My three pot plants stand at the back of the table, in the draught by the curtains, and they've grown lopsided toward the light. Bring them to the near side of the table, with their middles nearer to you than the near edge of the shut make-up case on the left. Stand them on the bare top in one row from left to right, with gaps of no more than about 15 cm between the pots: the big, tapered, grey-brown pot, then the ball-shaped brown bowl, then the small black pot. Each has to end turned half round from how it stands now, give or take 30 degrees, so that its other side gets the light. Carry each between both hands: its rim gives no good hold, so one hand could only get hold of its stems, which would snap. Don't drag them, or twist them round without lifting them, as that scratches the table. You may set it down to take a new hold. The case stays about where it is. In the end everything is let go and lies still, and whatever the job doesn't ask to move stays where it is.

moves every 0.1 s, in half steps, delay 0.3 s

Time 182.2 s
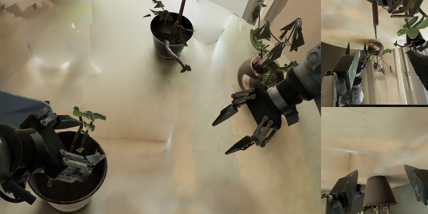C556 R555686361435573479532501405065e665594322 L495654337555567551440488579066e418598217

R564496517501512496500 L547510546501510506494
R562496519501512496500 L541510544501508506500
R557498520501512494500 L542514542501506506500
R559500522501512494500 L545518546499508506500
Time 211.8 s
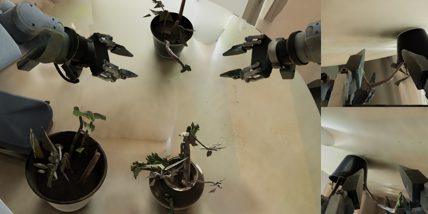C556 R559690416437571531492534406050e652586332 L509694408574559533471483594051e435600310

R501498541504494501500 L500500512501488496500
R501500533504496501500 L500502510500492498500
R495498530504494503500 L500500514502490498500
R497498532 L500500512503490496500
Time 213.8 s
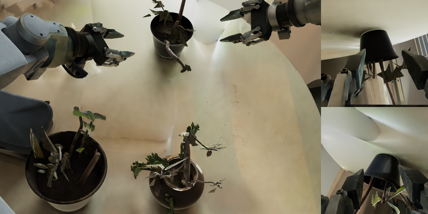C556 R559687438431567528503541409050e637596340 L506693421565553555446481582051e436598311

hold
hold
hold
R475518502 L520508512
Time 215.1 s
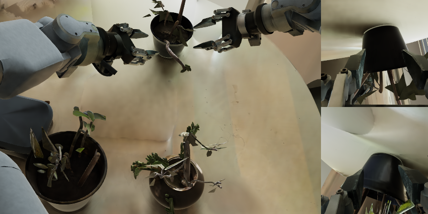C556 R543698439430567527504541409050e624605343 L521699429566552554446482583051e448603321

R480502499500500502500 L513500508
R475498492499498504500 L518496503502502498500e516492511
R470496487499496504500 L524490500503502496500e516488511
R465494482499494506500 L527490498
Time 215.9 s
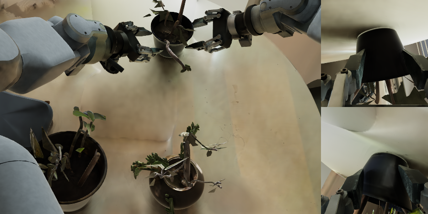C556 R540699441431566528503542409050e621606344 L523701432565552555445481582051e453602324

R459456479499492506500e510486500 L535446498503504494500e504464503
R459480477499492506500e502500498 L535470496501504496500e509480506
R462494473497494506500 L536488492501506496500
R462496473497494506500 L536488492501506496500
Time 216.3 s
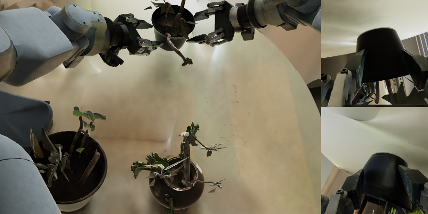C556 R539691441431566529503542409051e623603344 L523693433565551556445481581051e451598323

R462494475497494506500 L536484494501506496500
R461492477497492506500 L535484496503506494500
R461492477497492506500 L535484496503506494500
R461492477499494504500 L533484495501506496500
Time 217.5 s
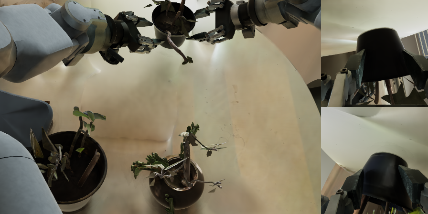C556 R539692441431566528502541409051e624603343 L523693432565552555446481582051e452597324

R461492477499494506500 L533482495503506494500
R461492477499494506500 L533482495503506494500
R459492477497492504500 L533484495501506494500
R461492477497492504500 L533484495501506494500
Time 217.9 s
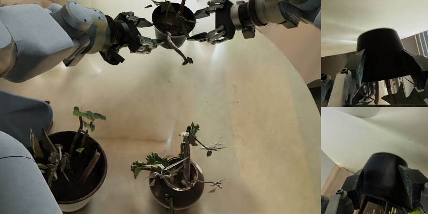C556 R539692441430566528502542409051e624603343 L523693432565552555445481582051e452597324

R464490474499496506500 L538482492503506496500
R469490468 L542482489503508496500
R484490449497502504500 L556482471501514494500
R493490434497506504500 L564484458501520494500
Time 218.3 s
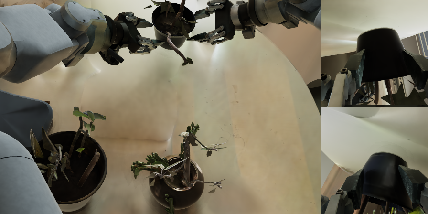C556 R540692440431566529502542409051e626602343 L523693432565552555446481582051e452597323

R501488421497508506500 L572486445501524494500
R506488416497510506500 L575486442499526496500
R499488425497506506500 L568488449499522496500
R498486429499508506500 L568488449499522496500
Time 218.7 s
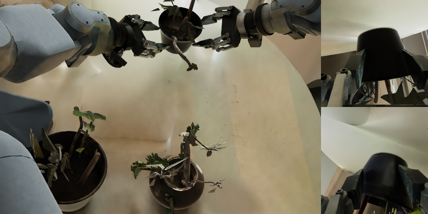C556 R545692434434566535493542409051e636597340 L528693427570552550453481586051e452596324

R505486424499512506500 L573490441498526498500
R502486429497508508500 L570490447498524498500
R502486431497508508500 L570490447498524498500
R506484428499514508500 L573490441498528498500
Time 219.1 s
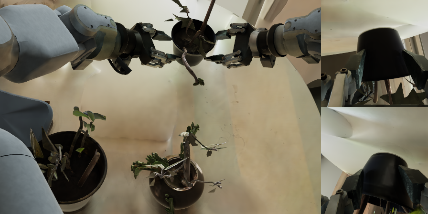C556 R553692423438566543482541411051e650593333 L535693418575553540464482592051e452594324

R501486433499510508500 L568490445496524497500
R503484434499510508500 L569490443496526499500
R507482432499516508500 L573492439496530499500
R502482440499514508500e541512460 L568492445496528499500
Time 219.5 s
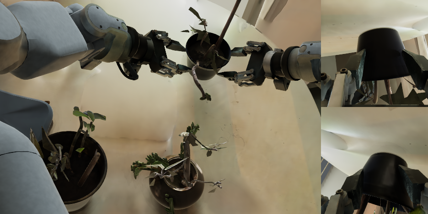C556 R561692412443565550470540413051e661593325 L542693410579555529477483596051e455593325

R502482440499516508500e540518458 L566494444496530499500
R507478436500520510500 L571492439496534501500
R499478447503514509500 L564494446498528500500
R500476449503518509500 L562494446498530502500
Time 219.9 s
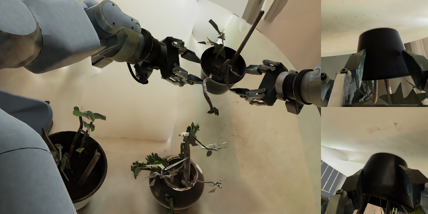C556 R568693402450565557456538418051e669594317 L550692402581557515493485599051e459592328

R506476440502524511500 L568494436495538503500
R495476457503514509500 L557496449496528501500
R493476460503516509500 L553496448496528499500e527524511
R500474449504526511500 L559496437496536501500e536530512
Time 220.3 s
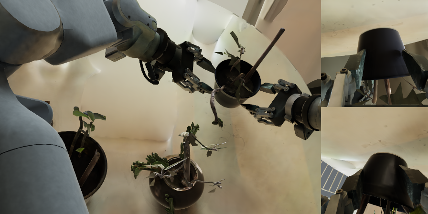C556 R576693390460564565441536428051e675597310 L558692395579561498513486598051e465592330

R506476442504530511500 L567498430495542503500
R503476444505532509500 L563500429497542504500
R496478451505528509500 L552506432498540502500
R489484456507524507500e485544516 L544512430496538501500e541538509
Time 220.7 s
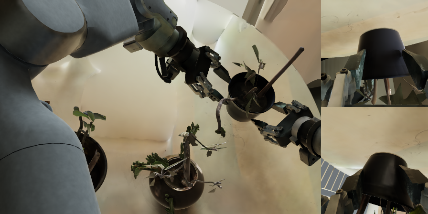C556 R581693379472564572427534441051e677601306 L564692387574564482533488594051e473595333

R483482479507512505500e488534510 L533510449496522499500e518538503
R482488489505510507500 L530512454494516497500
R486490489505514507500 L531514450494520497500
R485490493505508505500 L528514456496518499500
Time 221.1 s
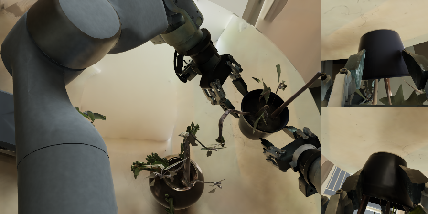C556 R584694368485563576417534456051e676607308 L569693380567567468551489585052e481599335

R483494505508502503500 L522516463496512497500
R482498509508502503500 L522520465496512497500e511536498
R482496509506502503500 L522518465494510497500e509536497
R488494512506500503500 L525510470495506495500
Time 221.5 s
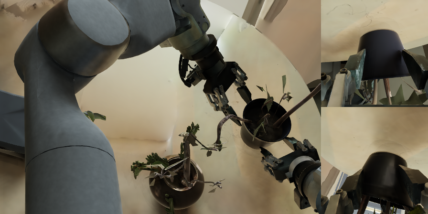C556 R584696365491563577413533463051e673611310 L570695378565567464557489581052e483603336

R489494516506498503500 L523512473496506497500
R489494516506498503500 L523510473496506497500
R489494514 L520510475496506497500
R490496512e499512496 L518512477496506497500
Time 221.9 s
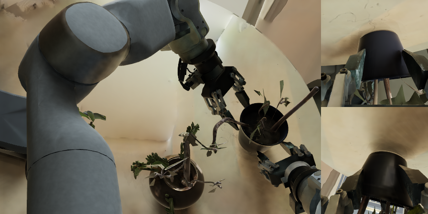C556 R584698364491563577413533464051e672613311 L570699377564567463558489580052e484606335

R490498510e499514496 L516514476496506497500e505524497
R490496510504500501500 L516510478496504497500e503522496
R492494511 L518504477494504497500
R492492511 L516504476496504497500
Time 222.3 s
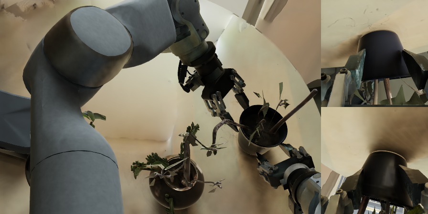C556 R583700364491562578413532464051e672615311 L570701377563568462559489580052e485608335

R492492511 L516504476
R492492511 L516504476496504497500
R492492509 L516502476496504497500
R492492509 L516502476496504497500
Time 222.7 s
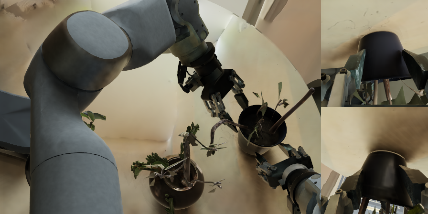C556 R583700364492562578412533465051e671616311 L570701377564567462559489580052e485609335

R492492509 L516502476496504497500
R492492509 L516502476496506497500
R492492509 L516502476496506497500
R495496505 L508502489498502500500
R498500500500500500500 L502500500500500500500
R503494484 L488494508
R507486469 L477486516
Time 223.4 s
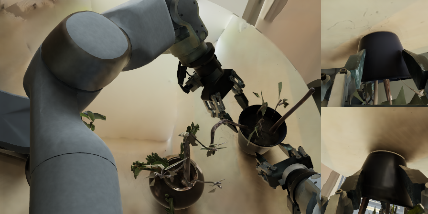C556 R583700364492562578412533465051e672616311 L570701377564567462559489580052e485609335

R515494474498492500500 L472476520500490500500
R518504487496484499500 L473468518500482502500
R528506501494478497500 L470450499500478502500
R530504503492472497500 L473438489500474502500
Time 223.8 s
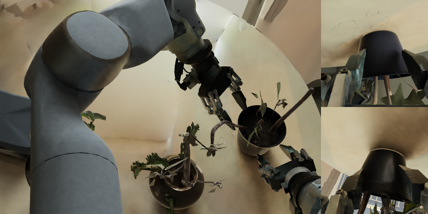C556 R583698360488562578413532462050e675613307 L567698379565567464557489582051e481607334

R531500507496480497500e540464434 L479450482500484502500
R533500512497482495500e533470437 L491450472500484500500
R525504508494474497500 L492444466498476500500
R528500513498482498500 L489450470498482500500
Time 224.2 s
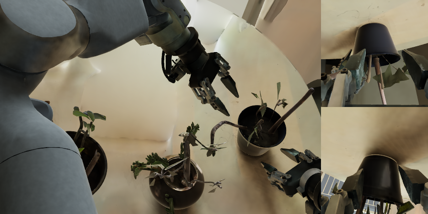C556 R587699360475565572422530445050e683605296 L561688380569568476542489590051e466596330

R532498516496482497500 L500450462500484502500
R521500510494474497500 L505446456500476502500
R529498521497482495500 L505450458500482500500
R525496520496480497500 L514454452500484500500
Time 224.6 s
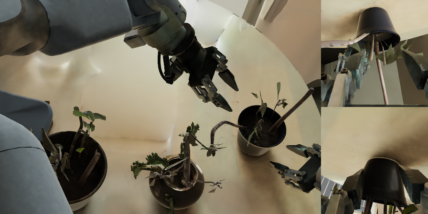C556 R588700360462568562434527430050e688600285 L560678376572568487526490596051e453587324

R521492520496472497500 L521452451500476502500
R525492522496480497500 L518456452500482502500e473462469
R522488526496480497500 L527460450502482502500e482466475
R516488523496472499500 L528462452501474504500
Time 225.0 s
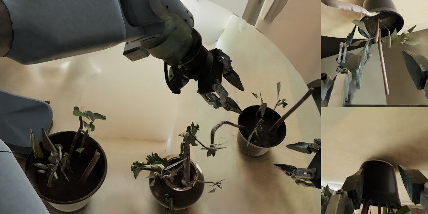C556 R591700361452571550450525417050e689597280 L562668369572569501508490599051e445579317

R520488528498480500500 L529470450500482502500
R521488530496478497500 L535474451502482502500
R516482527494468497500 L540476456501470504500
R521476542497468495500 L550480446501472504500
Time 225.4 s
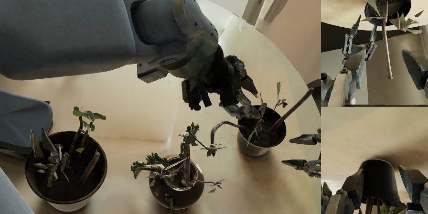C556 R595698365444573539465522409050e689596280 L568661360570570513492490599051e441574312

R519476542497470495500 L549490448501474506500e546472528
R517472543494468497500 L540506454499472506500e561466537
R519470546495466495500 L533514461501470506500
R517470554497466493500e468506572 L522532465501468506500
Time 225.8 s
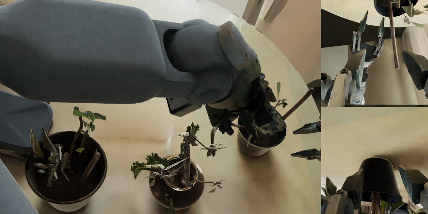C556 R596695368438576520490517402050e687596287 L576658353562573529468489594051e446573315

R511470553495464495500e461508577 L518540465501470504500
R504474549494464497500 L501558470500468502500e570530544
R500480549495466495500 L492566474502468500500e566548542
R498490534499482496500 L491546480500482502500
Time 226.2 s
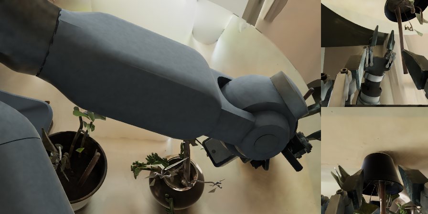C556 R599689375438578497518511402050e681596300 L581663348549575545446486583051e459572324

R493496529501484496500 L490548486500486500500
R492502521497476495500 L481556505507476497500
R488504524497478495500 L481566493502478500500e529580521
R485512518496480497500 L481562505504480499500e520582514
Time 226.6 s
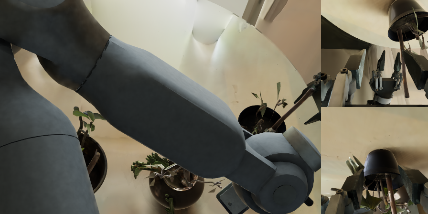C556 R598687381442580484537508407050e672596314 L580672346541573555432484571051e470581331

R484520511496480497500 L483560519507478495500
R482522509499482496500e450494542 L477564518504478499500
R489514506498490498500e467486527 L486540512502488500500
R497512504499492496500 L489530514504492499500
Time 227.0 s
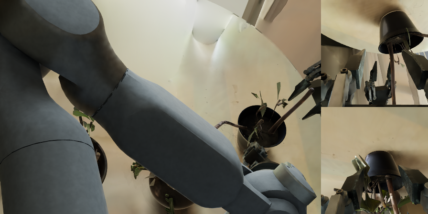C556 R595689384448581472553504415050e663597323 L576685348532569564421483558051e475593334

R498514502500492498500 L490524523506490499500
R492514501500492498500 L487530518502490500500
R494514499 L493520517502492498500
R494512499498496500500 L491518515502494498500
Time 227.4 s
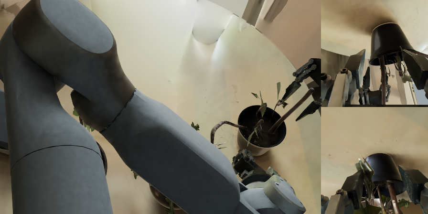C556 R593691385451581468559504420050e657597329 L573692350527567569416482551051e478601335

R498510500500496500500e484490511 L494516513504494501500
R498506500e486486510 L495510507
R502504500500498498500 L499508508
R496504499500496498500 L496510511502496498500
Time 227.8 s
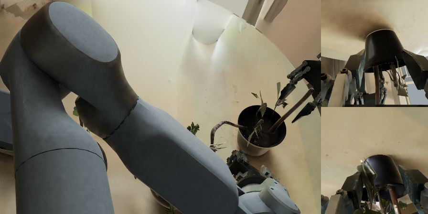C556 R591694384452581465562503422050e654597331 L572695353524565572413481547051e479604335

R496508499 L494512513
R498506500498498500500 L494512509e506498501
R500504502 L497504508e506494503
L499500506
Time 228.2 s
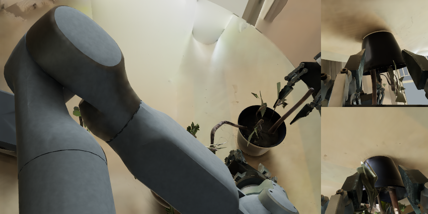C556 R591695384454582465564502423050e652596332 L571697355523565573413481545051e480605335

hold
hold
hold
hold
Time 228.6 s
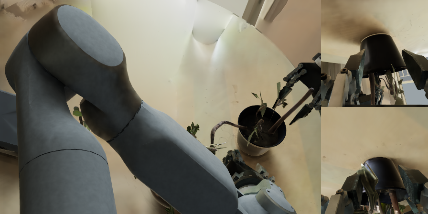C556 R591695384454581464564502423050e651597332 L571697355523565573413481545051e480605335

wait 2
R491508492 L506506515
R482514485 L513512531500498500500
R476520476 L514514539
R476520474 L516512537
R481516479 L511508528
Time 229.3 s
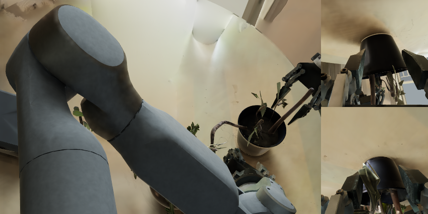C556 R589696383454581464564502423050e651597332 L572699358523565573412481544051e481605335

R485510483 L508504522
R488506488 L508500514502500498500
R488502486500498502500 L508494514
R487500482498496502500 L510490514505500497500
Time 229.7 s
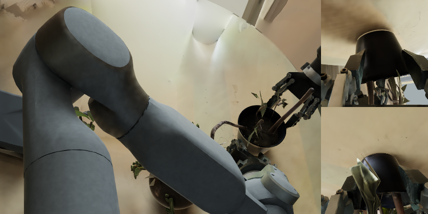C556 R585699380454581464564502423050e652597332 L574701364522565573412481544051e482606335

R483500479495494503500e491492505 L511486516
R481492479495494503500e493486505 L513476518505500497500
R479482478497494504500 L513466520505500497500
R479462478497494504500 L513446520505500495500
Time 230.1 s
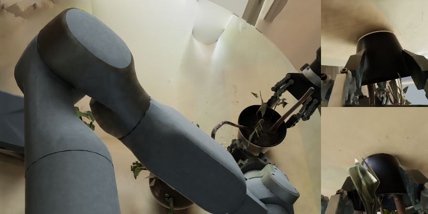C556 R585700380454582465563503423051e652596332 L575701364523564573412481544051e483606335

R478448476495496503500 L511432518505500495500
R478464476495494503500 L511446518507500495500
R477486478497494504500 L511466518507500497500
R480496474495494503500 L511478516505502497500
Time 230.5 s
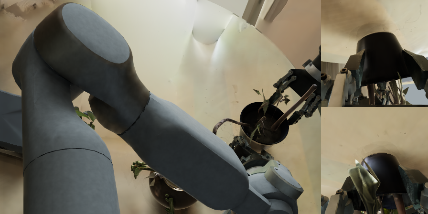C556 R585694380454582465563502423051e653593332 L575696364523565572412482544051e482604335

R480498474495494503500 L513478516505502495500
R480498476495494503500 L513478516507500495500
R480498476495496503500 L513478516507500497500
R480498476495496503500 L513480516507500497500
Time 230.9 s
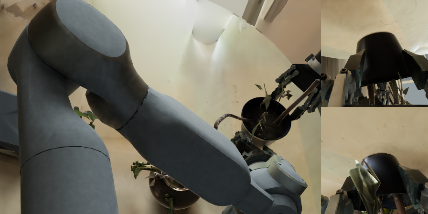C556 R585692380454582465563503423051e653592331 L575694364523565573412481544051e481602335

R480498476495494503500 L513480518505500495500
R480498476495494503500 L513480518505500495500
R480498476495494503500 L513480518505502495500
R480498476497494504500 L513480518505500495500
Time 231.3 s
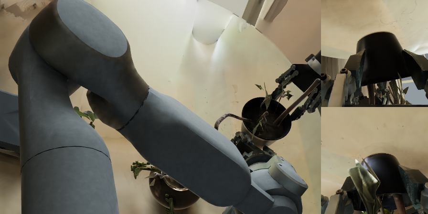C556 R585692380454582465563502423051e653592331 L575694364522565573412481544051e481602335

R480498476497494504500 L513480516507500497500
R480498476495494503500 L513478516507500497500
R480498476495496503500 L513480518505500495500
R480498476495496503500 L513480518505500495500
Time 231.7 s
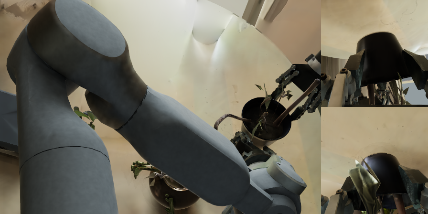C556 R585692380454582465564503423051e653592331 L575694364522565573412481544052e481602335

R480498476495494505500 L513480518505500495500
R480498476495494505500 L513480518505500497500
R484492473495498503500 L514474511505504497500
R491486468495500503500 L517468505507506495500
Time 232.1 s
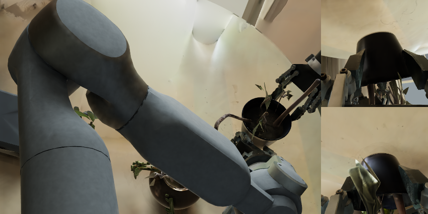C556 R585692380454582465563503423051e654592331 L575694364522565573412481544052e481602335

R502470454495508505500 L527452494507514495500
R512456443495516507500 L535440486505522497500
R523442437495522507500 L543426483505528495500
R529436434494528509500 L550422480505534495500e457468489
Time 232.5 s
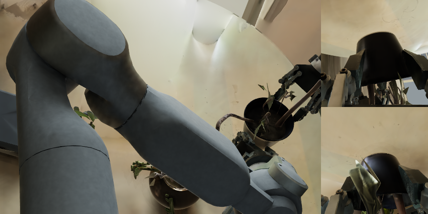C556 R587690377452581467560502420051e659590326 L576692362526565572414481548052e479599335

R531436438496530511500 L551424484505536495500e452472486
R528440440496530511500e573484395 L551428484503536494500
R523444447496530511500e560494397 L546434492505536495500
R520450453496530511500 L545438496505536495500
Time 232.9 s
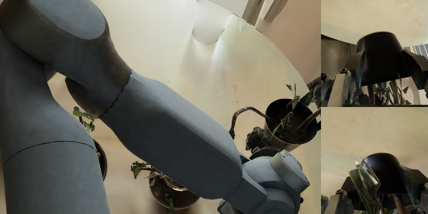C556 R597679368443579477540502408051e674586309 L583681356542565564428482566052e473591333

R515456458496530511500 L543448497503536496500e467468482
R513460462498532512500 L543452499503536496500e468476482
R508466467500532514500 L540460501501536494500
R505470468502530514500 L538466500501536494500
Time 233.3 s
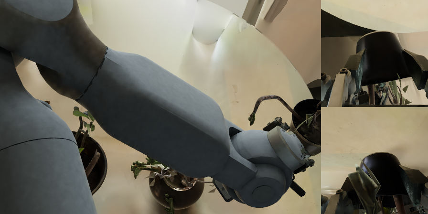C556 R606672361436576490515500401051e686588288 L590672353557565550448482583052e466583330

R501476472502530514500 L535474500503536494500
R494480473504530515500 L533482497501536496500
R488488474504530515500 L529490497499536496500
R486490475504530515500 L527496494499536496500
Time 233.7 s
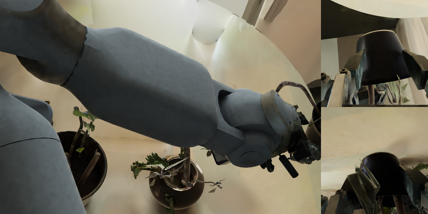C556 R613669356431572508489500401051e691596266 L595668353569564534471482594052e462579327

R480498474504530515500 L522504492499538496500
R474502475506530515500e486514414 L518510489499538496500
R468510474506530515500e483506420 L513520484498538498500
R464514474506530513500 L510526479496538497500
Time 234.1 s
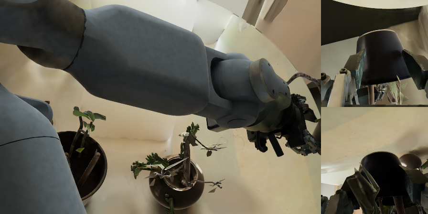C556 R615670353430566527464500407051e691603247 L597669354575564515496482598052e463576327

R456518474508530514500 L502532476496538497500
R451518476508532514500 L498536475496538499500
R445518475508532514500 L493538472496540499500e522544516
R441518476508532512500e486492463 L489538472496540499500e522552516
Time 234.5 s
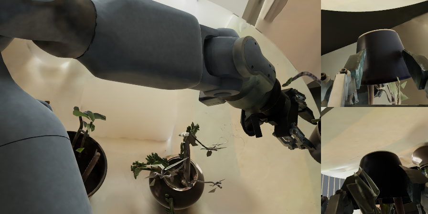C556 R612676349435560547441500419051e687606231 L595675355577564496520482596052e466579329

R439518477507532509500e495490483 L485540467494538499500
R437518475507532507500 L484540465494540499500
R435514477507534507500 L480538464494542499500
R434508481505534507500 L477538466496540499500
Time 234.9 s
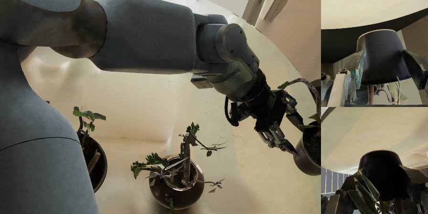C556 R605684344448556565422500437051e683607223 L590682354572565476544482588052e471586332

R437504487505532507500e505560541 L477536468498538500500e525558508
R439504490505528507500e483590519 L477536470496536501500e523564506
R450502498505522505500 L485534471496528499500
R459502503505520507500 L490534474498522500500
